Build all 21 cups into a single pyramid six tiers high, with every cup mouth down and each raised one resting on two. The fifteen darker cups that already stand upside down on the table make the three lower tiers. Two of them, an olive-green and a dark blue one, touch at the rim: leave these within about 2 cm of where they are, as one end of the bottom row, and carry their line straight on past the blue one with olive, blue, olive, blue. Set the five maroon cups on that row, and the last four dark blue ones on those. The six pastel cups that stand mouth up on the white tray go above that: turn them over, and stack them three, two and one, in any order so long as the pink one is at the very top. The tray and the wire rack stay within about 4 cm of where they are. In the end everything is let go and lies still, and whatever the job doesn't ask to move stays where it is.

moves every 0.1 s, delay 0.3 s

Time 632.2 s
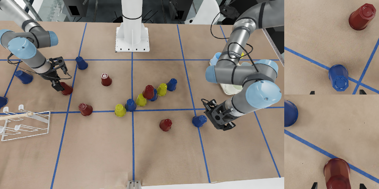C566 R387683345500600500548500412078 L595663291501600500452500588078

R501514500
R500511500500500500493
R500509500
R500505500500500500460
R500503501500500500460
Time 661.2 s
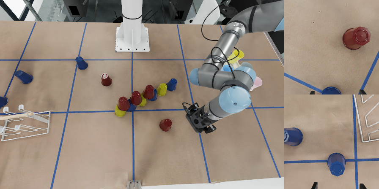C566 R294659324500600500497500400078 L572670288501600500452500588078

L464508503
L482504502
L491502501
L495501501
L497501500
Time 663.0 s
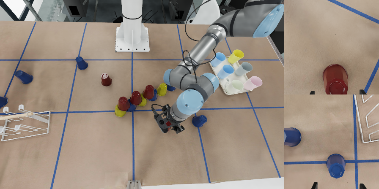C566 R294662323500600500497500400078 L545677289501600500452500588078

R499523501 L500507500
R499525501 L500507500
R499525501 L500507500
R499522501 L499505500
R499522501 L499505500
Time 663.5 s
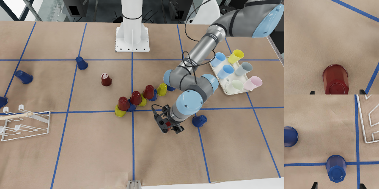C566 R294668323500600500497500400078 L545679290501600500452500588078

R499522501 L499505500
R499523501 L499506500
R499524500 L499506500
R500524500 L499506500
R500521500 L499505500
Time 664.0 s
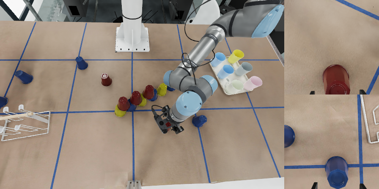C566 R294675323500600500497500400078 L545681289501600500452500588078

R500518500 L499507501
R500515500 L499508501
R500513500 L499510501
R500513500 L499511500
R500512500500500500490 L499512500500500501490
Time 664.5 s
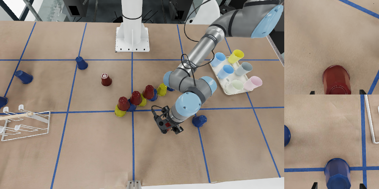C566 R294682323500600500497501400078 L545683289501600500452500588078

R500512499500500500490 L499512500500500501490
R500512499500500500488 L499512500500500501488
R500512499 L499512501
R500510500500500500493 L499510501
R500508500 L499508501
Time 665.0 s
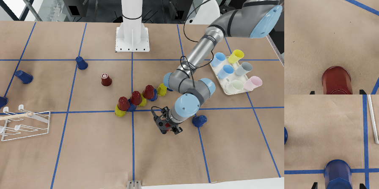C566 R294685323500600501497501400075 L546686289500600500452500588074

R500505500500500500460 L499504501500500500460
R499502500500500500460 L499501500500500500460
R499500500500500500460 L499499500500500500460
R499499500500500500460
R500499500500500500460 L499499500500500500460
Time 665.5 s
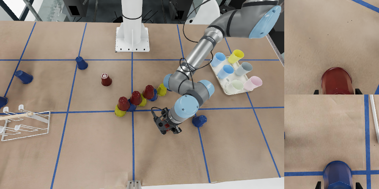C566 R294688323500600501497501400066 L546689290500600500452500588066

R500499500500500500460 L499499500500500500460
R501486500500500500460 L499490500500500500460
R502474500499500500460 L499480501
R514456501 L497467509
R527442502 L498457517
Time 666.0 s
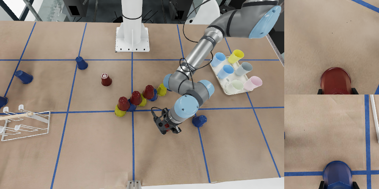C566 R294688323500600501497501400055 L546689290500600500452500588054

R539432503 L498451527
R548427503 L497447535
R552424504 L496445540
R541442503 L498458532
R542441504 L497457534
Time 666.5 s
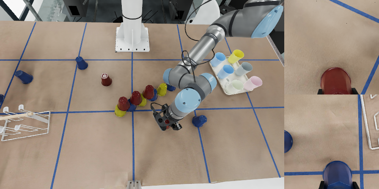C566 R301673323500600500498500400055 L544677294500600500453500588054

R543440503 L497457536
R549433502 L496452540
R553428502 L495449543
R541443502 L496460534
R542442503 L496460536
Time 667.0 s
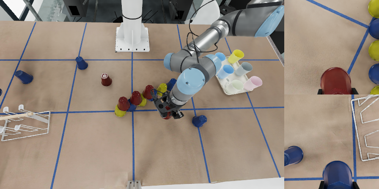C566 R313656324500600500497500400055 L542665304500600500453500588054

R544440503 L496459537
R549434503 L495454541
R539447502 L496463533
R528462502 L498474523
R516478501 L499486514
